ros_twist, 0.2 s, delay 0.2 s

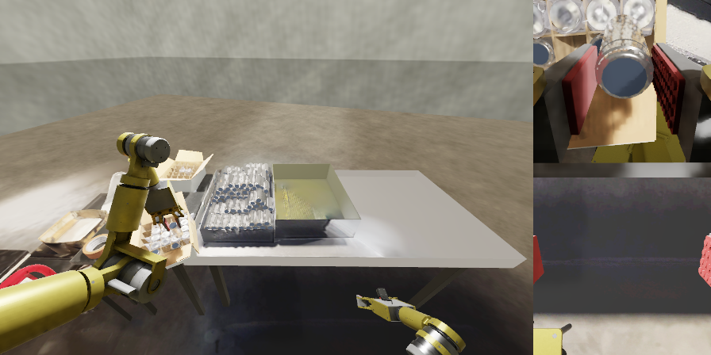R 373 -419 -79, 54 0 -84, -1 -100 0, 83. L 512 356 209, 7 1 -100, 39 -92 1, 32. Base. Camera 57 0 760, 81 0 -58, 0 -100 0

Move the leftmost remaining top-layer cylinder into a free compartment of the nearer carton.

right_twist: {linear: {x: 0.000, y: 0.000, z: 0.000}, angular: {x: 0.00, y: 0.00, z: 0.00}}
right_gripper: {position: 0.083}
left_twist: {linear: {x: -0.038, y: 0.098, z: -0.035}, angular: {x: -0.13, y: 0.25, z: 0.06}}
left_gripper: {position: 0.000}
cmd_vel: {linear: {x: 0.000, y: 0.000}, angular: {z: 0.00}}
